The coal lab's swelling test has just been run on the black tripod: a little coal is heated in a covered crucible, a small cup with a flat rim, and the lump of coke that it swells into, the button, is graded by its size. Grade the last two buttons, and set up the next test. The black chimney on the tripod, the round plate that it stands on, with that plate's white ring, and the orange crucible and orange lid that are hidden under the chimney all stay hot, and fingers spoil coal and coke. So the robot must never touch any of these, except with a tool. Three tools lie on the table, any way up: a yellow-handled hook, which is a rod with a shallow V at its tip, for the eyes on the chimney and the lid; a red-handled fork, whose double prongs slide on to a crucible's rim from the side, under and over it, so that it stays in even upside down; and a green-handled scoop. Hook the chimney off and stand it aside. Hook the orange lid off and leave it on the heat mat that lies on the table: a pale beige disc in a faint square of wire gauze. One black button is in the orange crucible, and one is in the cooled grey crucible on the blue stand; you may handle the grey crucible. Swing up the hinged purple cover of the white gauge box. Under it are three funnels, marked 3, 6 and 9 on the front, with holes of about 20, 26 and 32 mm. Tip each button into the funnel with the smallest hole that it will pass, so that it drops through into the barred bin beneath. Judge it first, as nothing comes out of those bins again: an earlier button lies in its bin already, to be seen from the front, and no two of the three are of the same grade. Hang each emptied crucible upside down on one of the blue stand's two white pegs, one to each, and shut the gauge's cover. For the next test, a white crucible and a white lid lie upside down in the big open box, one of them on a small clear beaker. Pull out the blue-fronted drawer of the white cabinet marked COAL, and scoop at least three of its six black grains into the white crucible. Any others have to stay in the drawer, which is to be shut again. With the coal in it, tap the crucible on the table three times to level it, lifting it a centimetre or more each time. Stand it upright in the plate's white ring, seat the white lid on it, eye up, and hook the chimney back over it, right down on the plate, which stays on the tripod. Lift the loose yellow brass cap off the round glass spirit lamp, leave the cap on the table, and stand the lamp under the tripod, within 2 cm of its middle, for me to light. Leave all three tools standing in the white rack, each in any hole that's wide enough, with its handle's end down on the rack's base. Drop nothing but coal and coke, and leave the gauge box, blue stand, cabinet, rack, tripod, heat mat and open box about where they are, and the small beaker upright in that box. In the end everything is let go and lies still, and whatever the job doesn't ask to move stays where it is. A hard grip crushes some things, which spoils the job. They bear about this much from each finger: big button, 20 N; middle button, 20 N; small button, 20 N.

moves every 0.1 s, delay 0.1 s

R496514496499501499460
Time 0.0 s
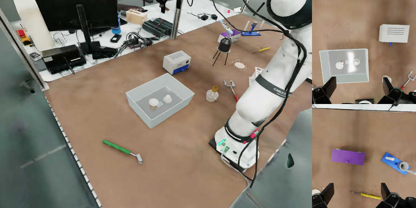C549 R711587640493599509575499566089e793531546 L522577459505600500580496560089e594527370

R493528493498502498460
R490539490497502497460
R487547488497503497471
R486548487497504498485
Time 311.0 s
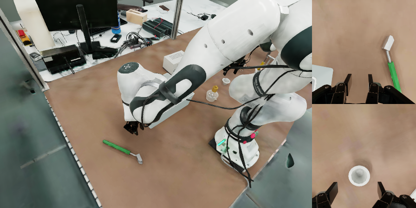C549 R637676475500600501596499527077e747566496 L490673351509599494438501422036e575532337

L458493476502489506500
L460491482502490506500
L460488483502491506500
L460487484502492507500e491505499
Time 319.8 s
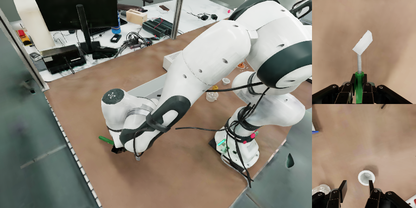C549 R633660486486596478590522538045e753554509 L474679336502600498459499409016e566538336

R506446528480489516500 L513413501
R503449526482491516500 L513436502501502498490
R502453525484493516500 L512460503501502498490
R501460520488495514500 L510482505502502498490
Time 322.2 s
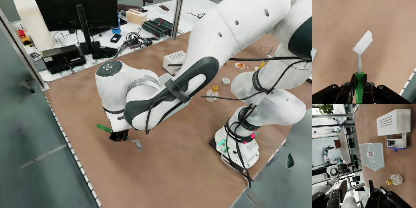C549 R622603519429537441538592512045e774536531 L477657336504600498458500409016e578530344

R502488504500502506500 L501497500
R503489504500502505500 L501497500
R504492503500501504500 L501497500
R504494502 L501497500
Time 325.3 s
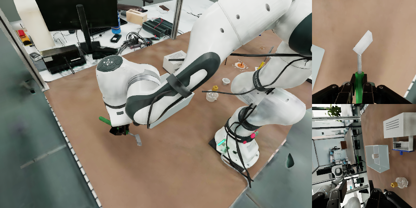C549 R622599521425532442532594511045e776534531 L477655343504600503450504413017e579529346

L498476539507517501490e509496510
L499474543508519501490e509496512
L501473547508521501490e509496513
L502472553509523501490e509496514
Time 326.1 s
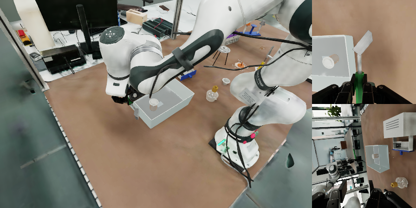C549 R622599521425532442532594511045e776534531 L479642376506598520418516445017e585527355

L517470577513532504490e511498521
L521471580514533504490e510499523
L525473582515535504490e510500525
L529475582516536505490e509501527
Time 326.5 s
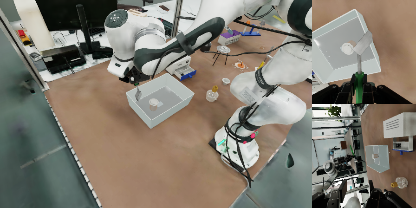C549 R622599521425532442532594511045e776534531 L487633404512594533403518482017e589526362

L533476582517537505490e509502528
L538478583518537506490e509502528
L542479584519537506490e509503529
L546481584521537506490e509505530
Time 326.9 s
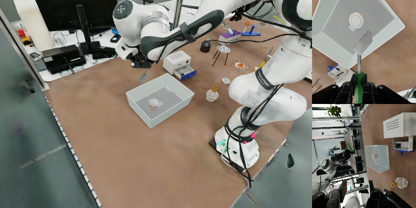C549 R622599521425532442532594511045e776534531 L498629428521587544403514519017e592527369

L549484583522537506490e507506531
L552486581523536507490e506507532
L555488579524535507490e506509531
L558488578526534506490e505510531
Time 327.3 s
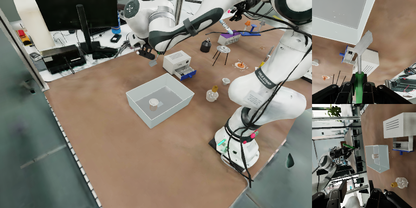C549 R622599521425532442532594511045e776534531 L516626456536577553417500556017e594528378

L560489575527533505490e503511531
L561490572529532505490e501512531
L561490568530530505490e500513530
L562489564532528504490e499514529
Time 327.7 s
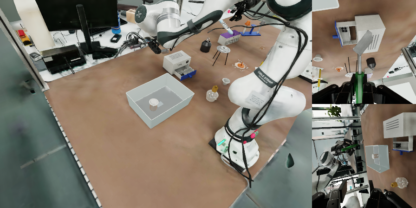C549 R622599521425532442532594511045e776534531 L537624480552562559441476577017e596531387

L562488560533526503490e498514527
L560486556534523502490e497515526
L558484552534521501490e496515524
L556483548534518501490e496515523
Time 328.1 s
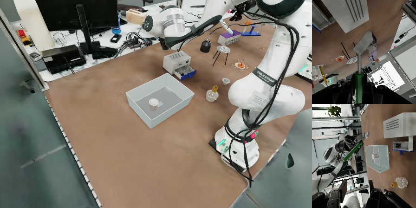C549 R622599521425532442532594511045e776534531 L559623498567542561463448577017e596536396

L553481544535515500490e496515521
L550479541535512499490e495514520
L547477537534510499490e495514518
L543476533533508498490e494514516
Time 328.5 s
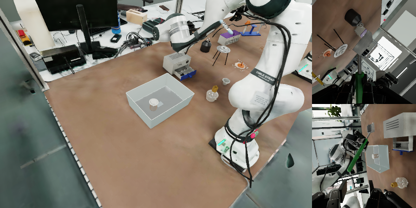C549 R622599521425532442532594511045e776534531 L577621512577518561472423558017e596540402

L538474529532506498490e494513515
L534473526531504498490e494512513
L530474523529502498490e494512512
L526474520527501497490e494511511
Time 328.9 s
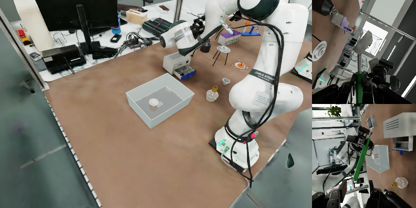C549 R622599521425532442532594511045e776534531 L590616521580496560472409531017e594544407

L523474518525500497490e494510510
L519474515523499497490e495509508
L515475513521498497490e495508507
L513476511518498497490e496507506
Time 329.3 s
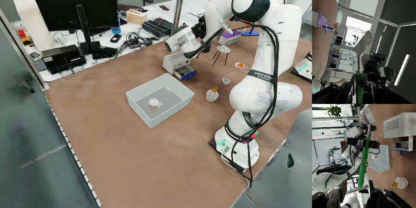C549 R622599521425532442532594511045e776534531 L599611527577477559468405505017e593548411

L510478509515498498490e496505504
L508480507513499498490e497504503
L506482505510500499490e497503502
L504484503507501499490e498502501
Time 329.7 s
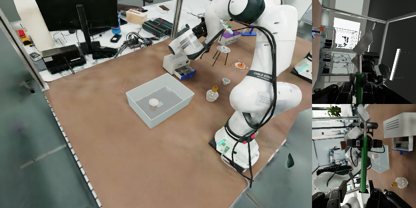C549 R622599521425532442532594511045e776534531 L601609529575468558466406492017e592550413

L502486502505501499490e499500500
L501487501503501499490
L501488500
L502489500
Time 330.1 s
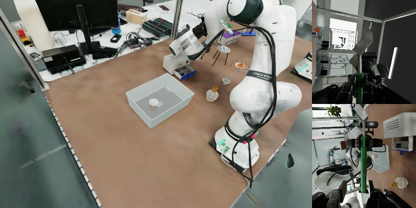C549 R622599521425532442532594511045e776534531 L601608530574466558466407488017e592550413

L502489499
L502489499
L502489499
L502489499
L503489499
L502490500
L502492500
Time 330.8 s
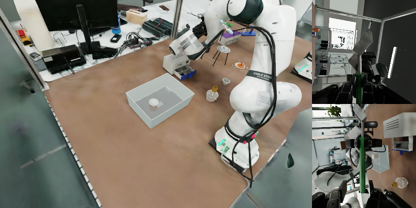C549 R622599521425532442532594511045e776534531 L601607530574465557465407488017e592550413

L501494500
L501495499
L501495499
L501495499
L501495499
L501495499
L501495499
L501496499
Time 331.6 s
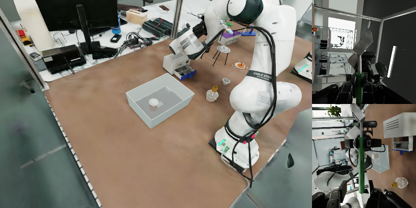C549 R622599521425532442532594511045e776534531 L602606530574464557465407487017e592550413

L501497499
L501498499
L501498499
L501498499
L500498499
L500498499
L500498499
L500498499
L500498499
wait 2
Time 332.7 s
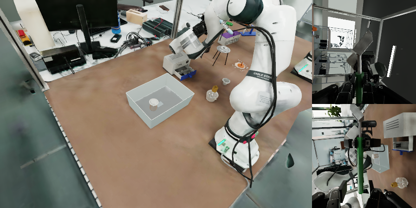C549 R622599521425532442532594511045e776534531 L602605530574464556465407487017e592550413

hold
L501502499
L501502499
L501502499
L501502499
L501502499
L501502499
L501502499
L501502499
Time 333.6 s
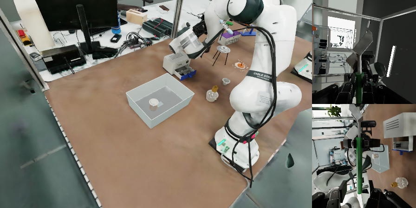C549 R622599521425532442532594511045e776534531 L602604530575464556465407487016e592550413

hold
hold
hold
hold
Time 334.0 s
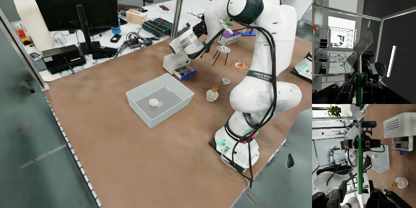C549 R622599521425532442532594511045e776535531 L602605530575464556465407488016e592550413

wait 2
R491504494500501499500
R482508487500502499500
R476511482500503499500
R474512480499503499500
R479509485
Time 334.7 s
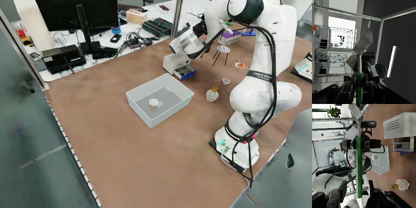C549 R618601517424533444533594511045e773536531 L602605530575465556465407488016e592550413

R482507489
R484504493
R488502496
R489501495
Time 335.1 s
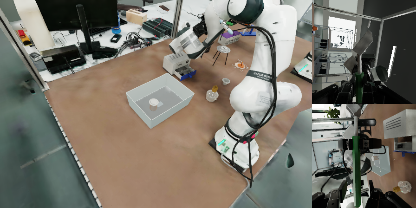C549 R614604514424533444533594510045e769538531 L602605530575464556465407488016e592550413

R490501495
R491501494
R491502494
R490502494
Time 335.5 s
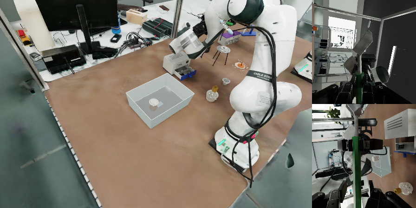C549 R612604513424533444533594510045e767540531 L602605530575464556465407488016e592550413

R490502494
R492501495
R494501497
R496500498
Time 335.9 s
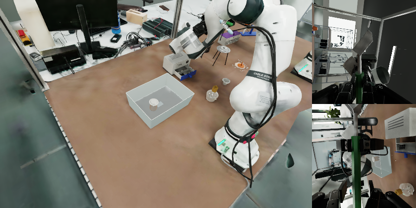C549 R609605511424533444533594511045e765541531 L602605530575464556465407488016e592550413

R497499499
R498498499
R498498499
R499499499
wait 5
R499499499499500499460
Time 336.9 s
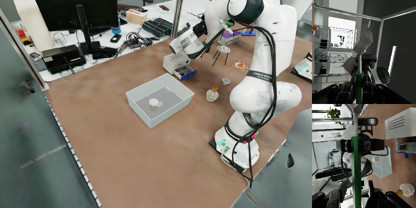C549 R609605511424533444533594510045e765541531 L602605530575464556465407488016e592550413

R499499500500500499460
R499499500500500499460
R499500501500500499471
R500500500500500499483
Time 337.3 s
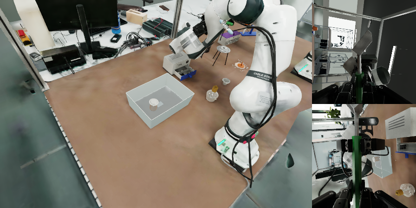C549 R609605511424533444533594510017e765541531 L602605530575465556465407488016e592550413

R500500500500500499484
R500500500500500499483
hold
hold
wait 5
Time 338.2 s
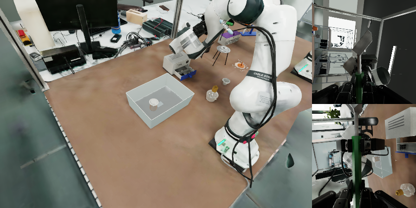C549 R609605511424533444533594510017e765541531 L602605530575465556465407488016e592550413

hold
L500500500500500500540
L500500500500500500540
L500500500500500500540
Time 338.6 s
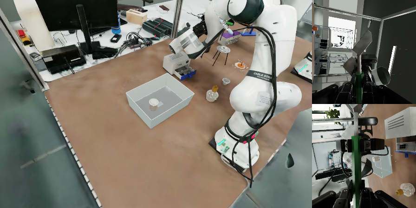C549 R609605511424533444534594509017e765541530 L602605530575465556465407488021e592550413

L500500500500500500532
R501502501 L499500500500500500520
R501502501 L499500500500500500508
hold
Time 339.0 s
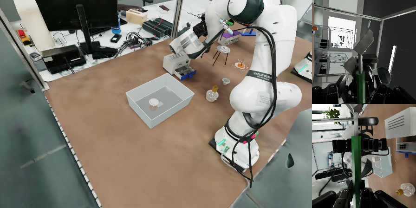C549 R609605511424533444534594510017e765541530 L602605530575465556465407488059e592550412

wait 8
L499501500496500506500
L499501501492500512500
L499500500489500517500
L500496500487500519500
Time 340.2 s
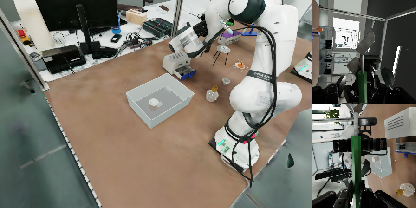C549 R609605511424533444534594510017e765541530 L602607530577474558474404492059e593547410

L502495500485500519500
L503497499485500518500
L504499498485500518500
L504501498485500517500
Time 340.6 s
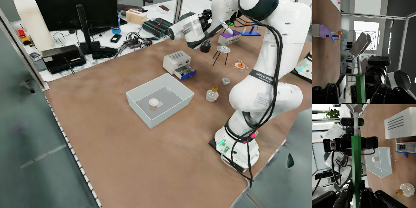C549 R609605511424533444534594510017e765541530 L601606530580496560493400503059e596541404

L503501498484500517500
L503501499484499517500
L502500500485499518500
L502499502485499518500
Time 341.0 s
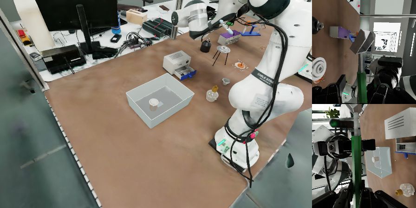C549 R609605511424533444533594510017e765541530 L601607529577524559516403519059e599535396

L502498503485500518500
L502498504485500518500
L502499505485499518500
L502500505485499518500
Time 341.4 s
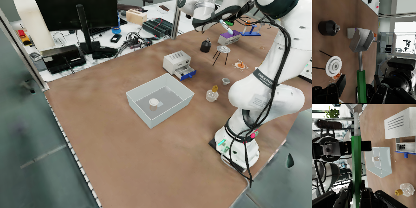C549 R609605511424533444533594510017e765541530 L601607528570547553535412532059e602533391

L502500505485499518500
L502500505485499517500
L502499505486499518500
L501500505486498518500
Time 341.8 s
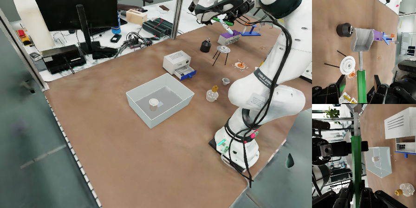C549 R609605511424533444533594510017e765541530 L601608528560565547550424541059e604532390

L502500505486498518500
L502500505485498518500
L502500506485498518500
L501502507485498519500
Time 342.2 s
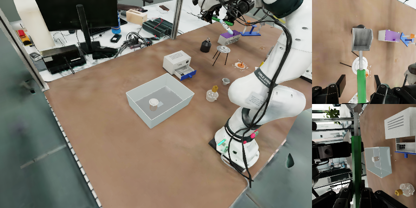C549 R609605511424533444533594510017e765541530 L601607528546581538563441550059e607532390

L501505507484498519500
L501507507483498520500
L501508507487498514500
L501508508491498509500
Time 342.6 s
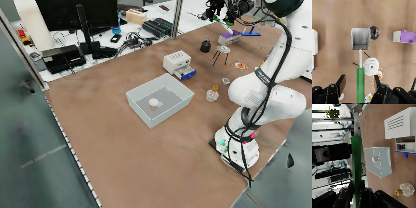C549 R609605511424533444533594510017e765541530 L601606527527592527573462557059e609533392

L500509507493499504500
L499508504494499503500
L499507503495499502500
L501506503495499502500
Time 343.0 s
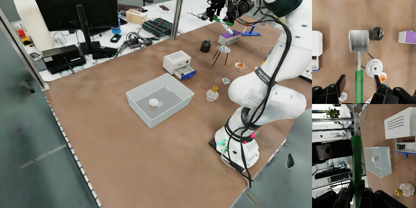C549 R609605511424533444533594510017e765541530 L601607528525593525574465558059e611534395

L502506503495499501500
L502506503495499501500
L502506503496498501500
L501506503496498501500
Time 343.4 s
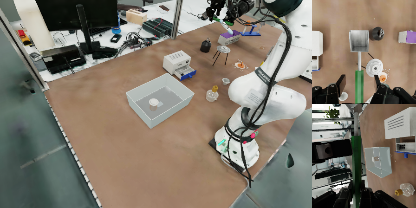C549 R609605511424533444533594510016e765541530 L600606528525594525574465558059e611534395

L502507503496498501500
L502507503496498501500
L503507503496499501500
L503507503496499501500
L503507503496499501500
L503507503496499501500
L503507503496499501500
L502506504496498501500
L501504504497499501500
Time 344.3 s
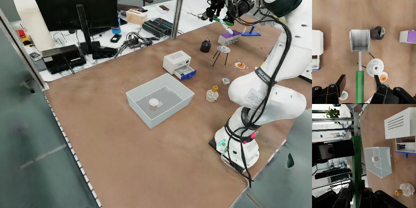C549 R609605511424533444533594510016e765541530 L601608528525594523574466559059e611535396

L500501503
hold
hold
hold
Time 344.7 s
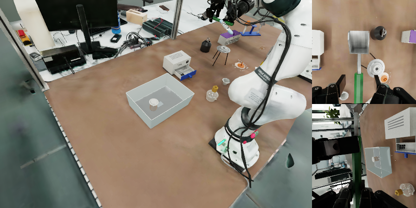C549 R609605511424533444533594510016e765541530 L601608529524595522574468559059e612536398

hold
hold
hold
hold
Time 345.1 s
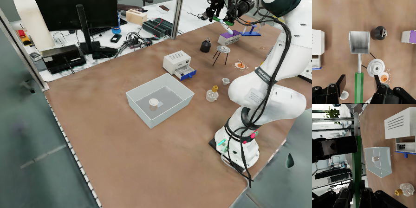C549 R609605511424533444533594510016e765541530 L601608529524595522574468560059e612536398

L501501500500500500460
L501501500500500500460
L500501500500500500460
L500501500500500500460
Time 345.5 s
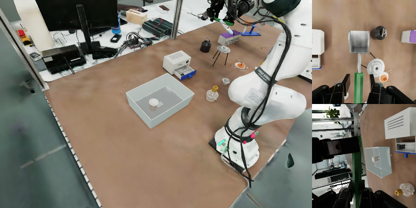C549 R609605511424533444533594510016e765541530 L601608529524595522574468560034e612536398

L500501500500500500473
L501500500500500500483
L501500500500500500484
L501500500500500500484
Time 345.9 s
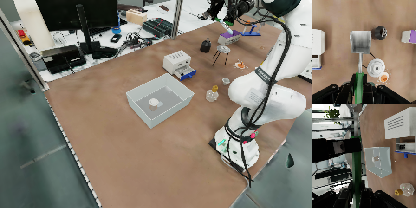C549 R609605511424533444533594510016e765541530 L601608529524595522574468560017e612536398

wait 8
R499500500499500500521
R499500500499500500521
R499500500499500500521
R499500500500500500512
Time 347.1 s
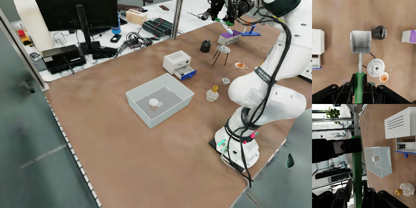C549 R609605511424533444533594510037e765541530 L602608529524595521574468560017e612536398

L497500500
L496500500
L496500500
L497500500
hold
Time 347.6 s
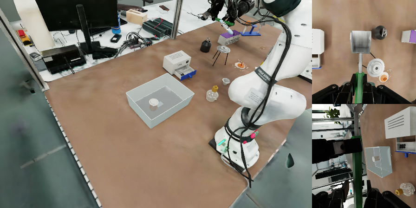C549 R609605511424533444533594510037e766541531 L601608529523595522573468560017e612536398

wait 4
R510495509
R522490518
R523490518
R528490514505497500500
R530492508511494501500
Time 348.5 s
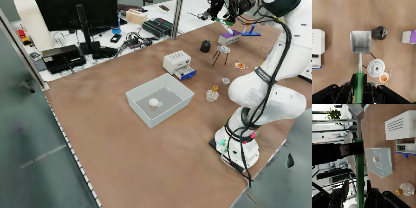C549 R611602515423532444533594509037e768540531 L601608529523595522573468560016e612536398

R523497498515492501500 L492507490500498499490
R515501492517491500500 L482513480499495497490
R508505489517491500500 L474519471498493495490
R503507489514493500500 L477515472499493495490
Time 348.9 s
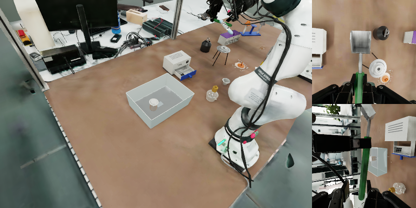C549 R617600515427538444529592525037e772537530 L597612527523595520571469563016e611536397

R499509489514493500500 L478513468500492494490
R496509491515493501500 L480512466500492493490
R494509491517493501500 L479514463500491492490
R492508494514494501500 L485511468501492492490
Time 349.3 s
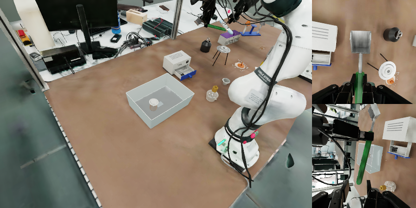C549 R618601511431544443526589537037e772536529 L588616520524595518567470568016e609534395

R491511494515493501500 L486514469500489490490
R490514494516492501500 L487517469500486488490
R488516495517492501500 L489517472499485488490
R487520493519490501500 L488521472498481486490
